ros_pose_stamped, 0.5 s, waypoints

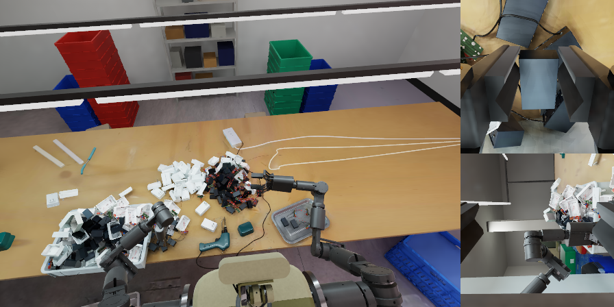R 537 -87 364, 23 97 -1, -3 0 -100, 75. L 412 401 52, -4 15 -99, -98 18 6, 27. Camera -98 48 1245, 69 -4 -73, -9 -100 -3
right_pose: {position: {x: 0.5369, y: -0.0872, z: 0.3638}, orientation: {x: -0.703, y: 0.091, z: -0.071, w: 0.701}}
right_gripper: {position: 0.0753}
left_pose: {position: {x: 0.4119, y: 0.4009, z: 0.0524}, orientation: {x: -0.637, y: 0.767, z: 0.071, w: 0.036}}
left_gripper: {position: 0.0269}

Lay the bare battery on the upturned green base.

right_pose: {position: {x: 0.5360, y: -0.0852, z: 0.3630}, orientation: {x: -0.703, y: 0.091, z: -0.070, w: 0.702}}
right_gripper: {position: 0.0775}
left_pose: {position: {x: 0.3932, y: 0.3695, z: 0.1092}, orientation: {x: -0.637, y: 0.767, z: 0.070, w: 0.035}}
left_gripper: {position: 0.0000}
